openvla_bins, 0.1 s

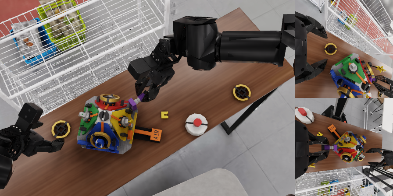R -19 -5 1019, -37 58 73, -59 -75 29, 21. L -315 112 1027, 28 -8 96, 82 53 -20, 87. Camera 1089, 0 -36 -93

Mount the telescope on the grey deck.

128 127 128 125 124 129 15 128 128 128 128 128 128 224
